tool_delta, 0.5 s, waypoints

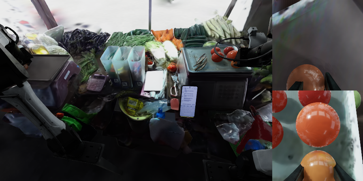R 425 354 423, 8 80 59, 99 0 -13, 31. L -645 364 521, -48 80 35, 59 1 80, 23. Camera 651, -6 77 64, 100 7 0

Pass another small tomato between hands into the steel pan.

R500500501500501499519 L498501500500499501495
